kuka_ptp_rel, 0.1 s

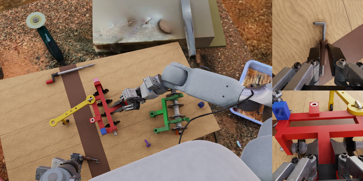R joints -35 49 -34 80 25 7 -46, 373 9 204, 0 87 -50, 100 0 0, 18. L joints 74 -33 14 -118 -129 -22 -45, 242 194 136, 28 -15 -95, 84 -45 32, 12. Camera 101 9 1213, 30 -11 -95, -35 -94 0

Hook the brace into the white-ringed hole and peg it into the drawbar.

R: GRIP(0.0)
L: PTP_REL {A1 0.00, A2 0.23, A3 -0.16, A4 -0.26, A5 -0.14, A6 0.02, A7 -0.05}
L: GRIP(0.0)
